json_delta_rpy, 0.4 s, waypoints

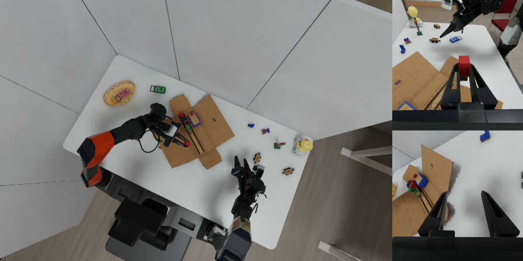R 373 -294 97, 80 39 -46, 9 -83 -55, 53. L 324 -39 204, -10 -96 -27, -99 8 7, 13. Camera 224 -130 1103, 19 8 -98, 41 -91 0

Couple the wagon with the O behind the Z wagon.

{"right": {"position": {"x": 21.6, "y": -80.7, "z": -40.4}, "rotation": {"roll": -29.6, "pitch": 6.7, "yaw": -6.0}, "grip": 0.59}, "left": {"position": {"x": 0.1, "y": 0.0, "z": 0.0}, "grip": 0.02}}
